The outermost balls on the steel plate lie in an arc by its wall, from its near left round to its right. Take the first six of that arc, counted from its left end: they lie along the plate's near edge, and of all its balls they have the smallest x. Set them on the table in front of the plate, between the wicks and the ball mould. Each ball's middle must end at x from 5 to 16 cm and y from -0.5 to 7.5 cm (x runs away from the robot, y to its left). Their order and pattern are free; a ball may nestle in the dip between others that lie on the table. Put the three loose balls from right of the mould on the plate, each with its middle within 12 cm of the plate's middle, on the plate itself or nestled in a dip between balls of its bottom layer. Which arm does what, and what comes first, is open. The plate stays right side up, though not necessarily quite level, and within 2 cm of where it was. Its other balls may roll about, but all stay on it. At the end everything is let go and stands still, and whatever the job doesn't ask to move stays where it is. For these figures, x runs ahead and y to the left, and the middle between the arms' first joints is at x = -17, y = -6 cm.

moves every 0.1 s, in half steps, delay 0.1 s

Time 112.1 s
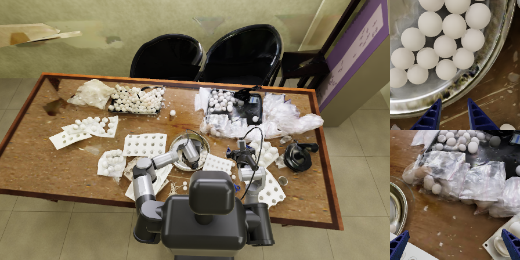C562 R557801384488556582599499515104e566798278 L483846365500600501577500436030e432762333

L502500513
L502498513500502500500
L503498511
L503498511
L503498511
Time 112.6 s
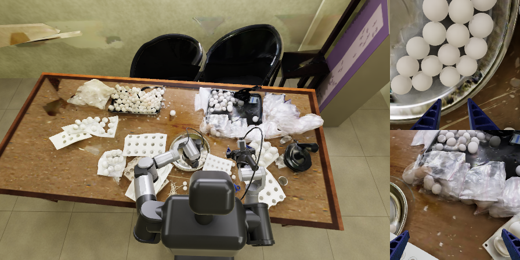C562 R557801384488556582599499515104e566798278 L484846367500600500576500435030e434762333

L502498513
L503500511
L503500511500502500500
L503498511
L501498510
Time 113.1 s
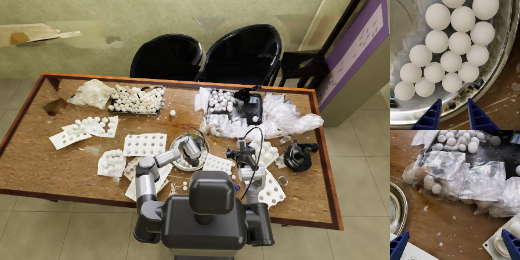C562 R557801384488556582599499515104e566798278 L485846369501600500575500434030e436762334

L501498507
hold
hold
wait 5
L498508499
L497514496
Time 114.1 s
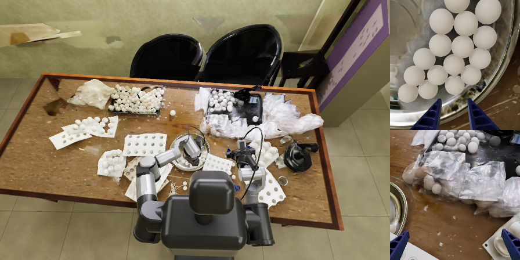C562 R557801384488556582599499515104e566798278 L485846371501600500576500434030e437761334

L496518495
L495516497
L495514497
L497514498
L497514498
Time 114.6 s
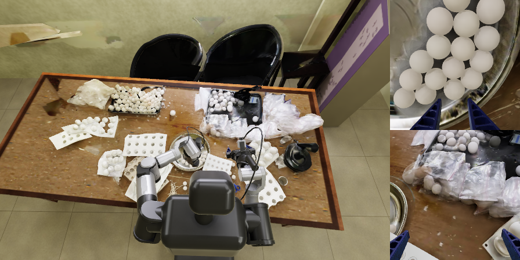C562 R557801384488556582599499515104e566798278 L485849370501600500576500434030e437763333

L497512498
L497512498
L497512498
L496512500
L497512498
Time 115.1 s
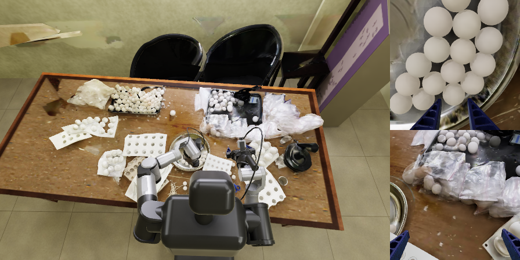C562 R557801384488556582599499515104e566798278 L485851370501600500576500434030e437764333

L497512498
L497514498
L497512498
L497512498
L496508500499500502494
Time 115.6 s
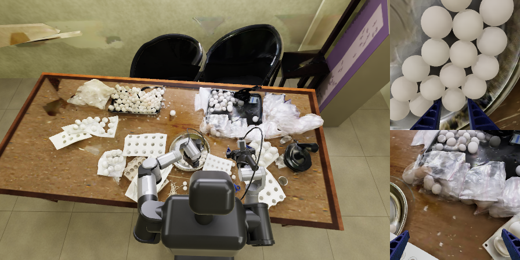C562 R557801384488556582599499515104e566798278 L485854370501600500576500434030e438765333

L497506498499500502494
L498502499500500500488
L498502499500500500488
L498502499502500501488
L497502498502500501494
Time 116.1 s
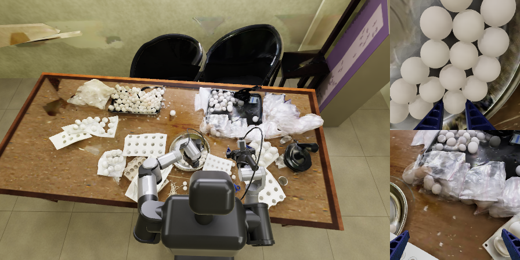C562 R557801384488556582599499515104e566798278 L485854370501600501576500434024e439765333

L498502499500500500494
L497502501499500502494
L497502501499500502504
hold
hold
